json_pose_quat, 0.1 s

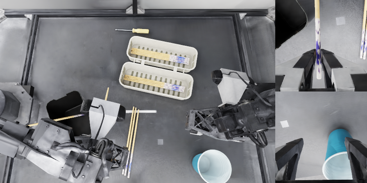R -72 -198 162, 0 1 -100, -17 -99 -1, 56. L -117 106 164, 17 18 -97, -18 -96 -21, 5. Camera -123 -4 691, 28 0 -96, 0 -100 0
{"right": {"position": [-0.072, -0.198, 0.162], "rotation": [0.004, -0.996, 0.084, 0.001], "gripper": 0.056}, "left": {"position": [-0.117, 0.106, 0.164], "rotation": [0.099, -0.987, 0.101, -0.078], "gripper": 0.005}}

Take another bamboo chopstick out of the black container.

{"right": {"position": [-0.072, -0.197, 0.163], "gripper": 0.057}, "left": {"position": [-0.154, 0.054, 0.114], "rotation": [0.047, -0.977, 0.093, -0.186], "gripper": 0.000}}
